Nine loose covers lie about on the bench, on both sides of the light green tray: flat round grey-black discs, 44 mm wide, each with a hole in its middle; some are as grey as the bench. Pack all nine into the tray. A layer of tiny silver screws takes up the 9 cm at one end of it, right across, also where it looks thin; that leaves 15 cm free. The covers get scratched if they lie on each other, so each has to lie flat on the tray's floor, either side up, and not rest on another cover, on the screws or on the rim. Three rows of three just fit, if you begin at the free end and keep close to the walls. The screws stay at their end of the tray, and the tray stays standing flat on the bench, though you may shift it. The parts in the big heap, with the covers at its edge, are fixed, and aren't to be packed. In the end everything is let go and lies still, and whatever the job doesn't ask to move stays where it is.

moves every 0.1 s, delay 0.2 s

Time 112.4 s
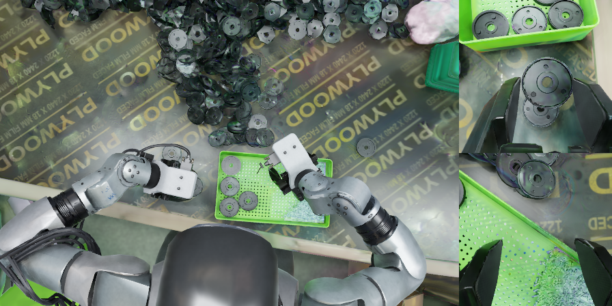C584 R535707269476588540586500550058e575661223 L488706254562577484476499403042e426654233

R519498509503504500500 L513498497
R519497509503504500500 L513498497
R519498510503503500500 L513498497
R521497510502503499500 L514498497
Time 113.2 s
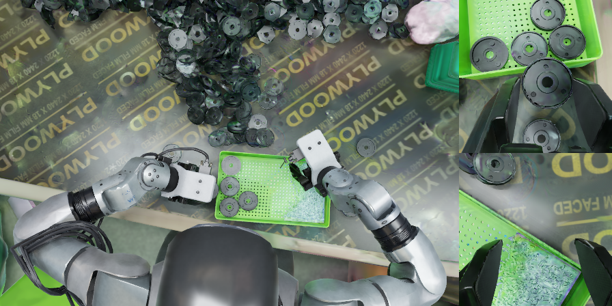C584 R545707270477588541589501546058e579655219 L495706253562577484476499403042e429660236

R521497510503503499500 L513499497
R522496510503503499500 L514499497
R521497509503504499500 L515498496
R522497509503504499500 L515498496
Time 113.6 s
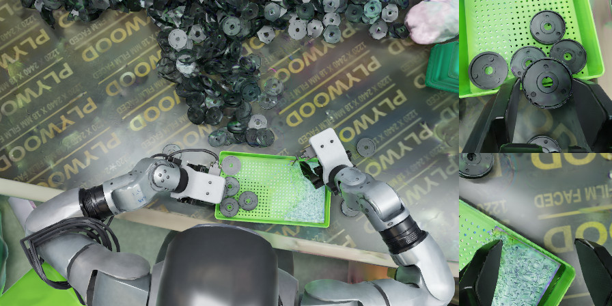C584 R551708271478588541590501544058e580653218 L500706252562577483475498403042e432663239

R522497509503503499500 L514498497
R523496510503503499500 L515498497
R523496510503503498500 L515497497
R523496509502504498500 L515497497
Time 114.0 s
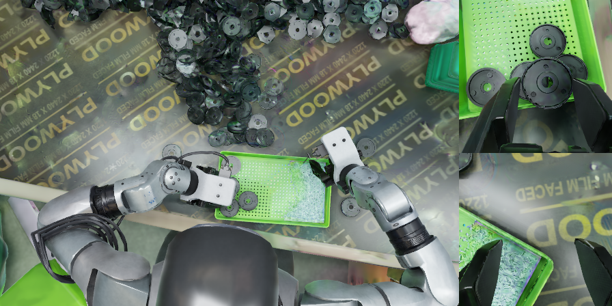C584 R557708272479588542591502542058e581651216 L505707251561577482475498403042e436666241

R523496509502503498500 L514498497
R523497509502503499500 L515498497
R524498509503503498500 L515498497
R524499508503503498500 L516497498
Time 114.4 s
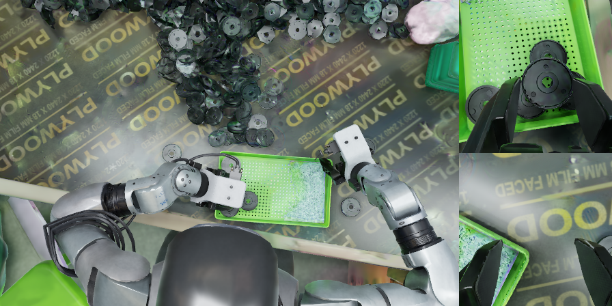C584 R562708273480588542592502539058e582649216 L510706249561577482475498403042e440668243

R523499507502503498500 L515498498
R523501507502503498500 L515498498
R523502507502503498500 L515499498
R522503508502502498500 L515498498
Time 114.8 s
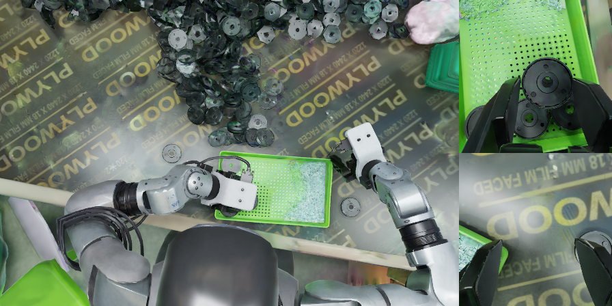C584 R568709274480588543593503537058e582648216 L515706248561577482475498403042e445671245

R519503507502502498500 L514498498
R517503506502502498500 L513498498
R517502506502501498500 L512498499
R516501506502501498500 L511498499
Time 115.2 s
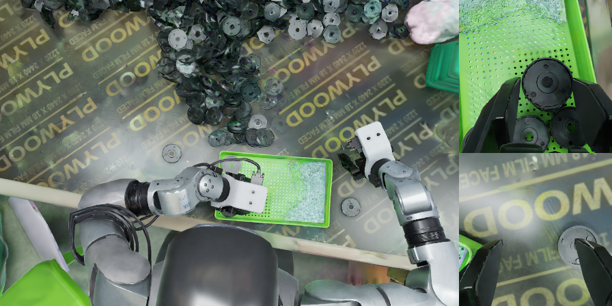C584 R573711275481588543594503535058e582649216 L519706247561577482475498403042e450673246

R515501506502501498500 L511498500
R513500505502502498500 L510497499
R513500506502501498500 L510497499
R513499506502501498500 L509497499
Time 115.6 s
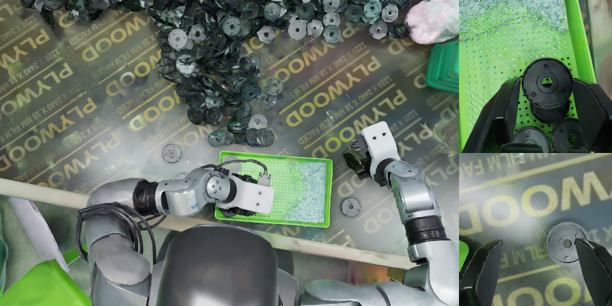C584 R576713275482588544594502534058e581650217 L522707247561577482475498403042e453674247

R512500505502501498500 L508497500
R511499504502501498500 L508497500
R510499505 L507497500
R510498505 L507496500
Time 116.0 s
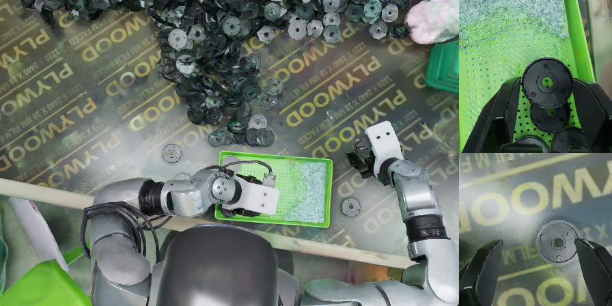C584 R578714276482588544594502534058e581650217 L524707246561578482475497403042e455674247

R509498505 L507496500
R509498504 L507496500
R509498504 L507496499
R510498505 L507497500
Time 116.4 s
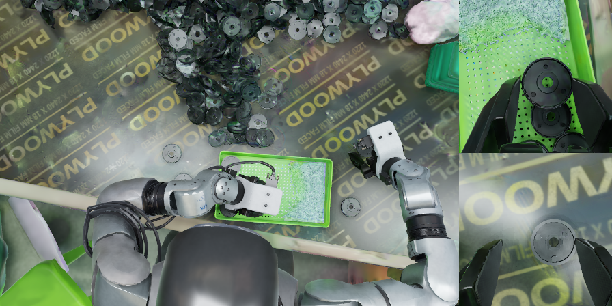C584 R580715276482588544594502534058e581651218 L526707246560578483475497403042e457675247

R510498505 L508496499
R510499505 L507496500
R509499504 L507496500
R509498504 L507497500
